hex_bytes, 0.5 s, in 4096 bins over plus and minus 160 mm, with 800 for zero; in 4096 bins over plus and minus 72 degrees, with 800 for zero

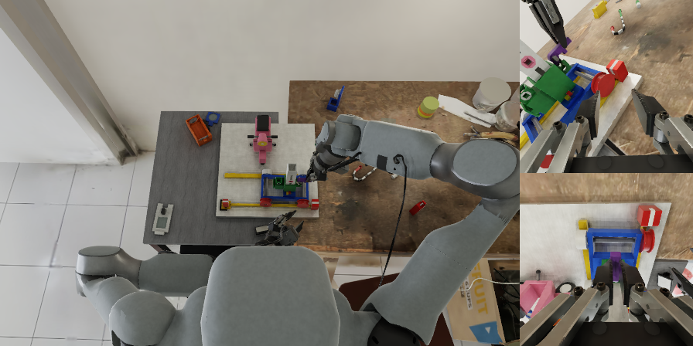R 135 1112 469, -25 97 0, -2 0 -100, 11. L 103 1156 359, 54 49 68, 59 35 -73, 36. Camera 1229, -1 91 40, 100 1 0

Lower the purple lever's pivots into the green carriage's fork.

81A809873800800800FFF800800800800800800A30
